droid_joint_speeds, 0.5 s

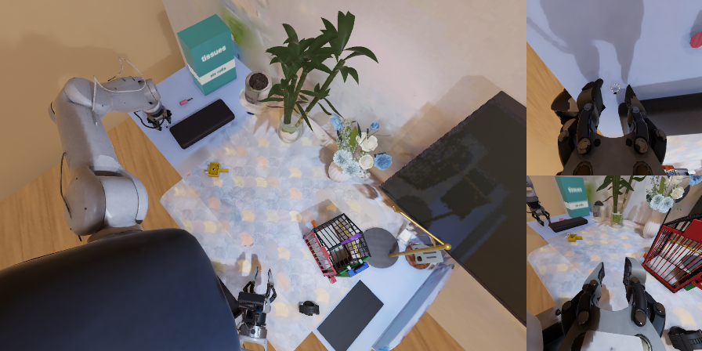R joints -70 -30 9 -124 -64 20 -16, 237 3 173, 55 83 -9, 83 -55 5, 34. L joints -46 7 97 -56 -69 22 -29, 90 758 22, 0 15 -99, 100 5 0, 36. Camera 230 -11 1020, 15 33 -93, 91 -41 0

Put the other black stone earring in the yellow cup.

[0.00, 0.00, 0.00, 0.00, 0.00, 0.00, 0.00, 0.72, -0.29, 0.12, 0.11, 0.07, 0.21, 0.06, -0.04, 0.70]
